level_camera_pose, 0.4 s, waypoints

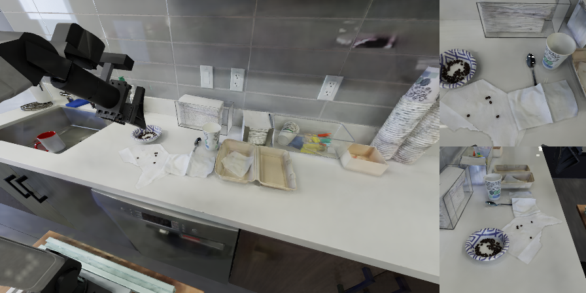R -257 242 419, 23 69 69, 95 0 -32, 74. Camera 482, 2 61 80, 100 -3 0
R436561355523569569595500468074

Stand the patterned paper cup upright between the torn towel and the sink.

R441565363526565571594500466074
